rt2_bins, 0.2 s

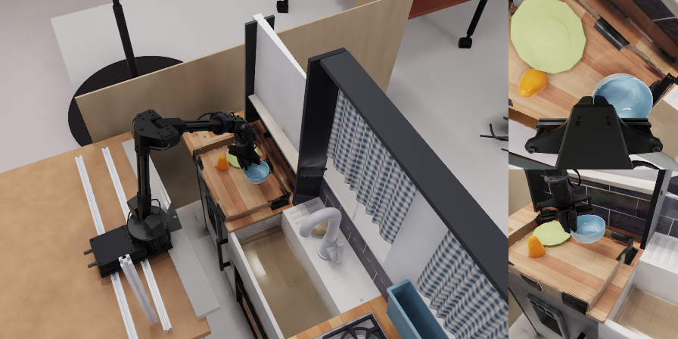R 305 73 73, 5 -9 -99, 55 -83 11, 4. Camera -39 -681 1175, 26 53 -80, 90 -44 0

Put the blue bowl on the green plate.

0 129 152 131 129 126 142 255
